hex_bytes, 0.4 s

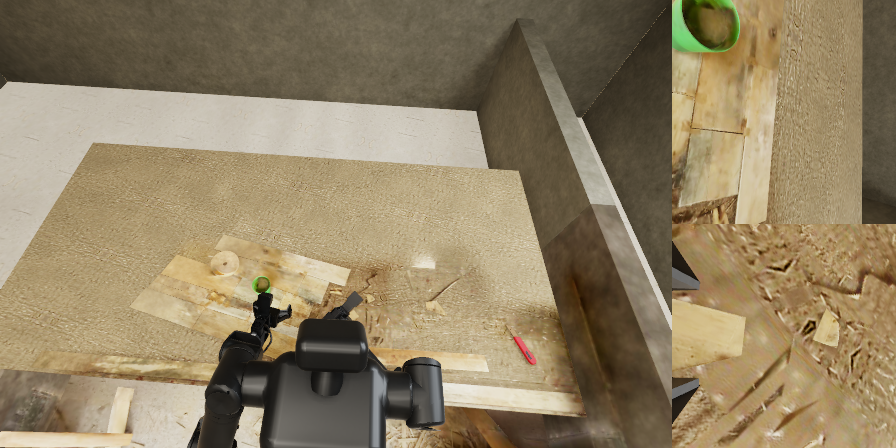R 76 1446 461, 32 90 30, 68 0 -74, 66. L -208 1322 488, 18 59 79, 98 -1 -21, 107. Camera 1475, 2 84 54, 100 -2 0

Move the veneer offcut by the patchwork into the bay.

82B7F88C67FE8047FD617800800800800800800000
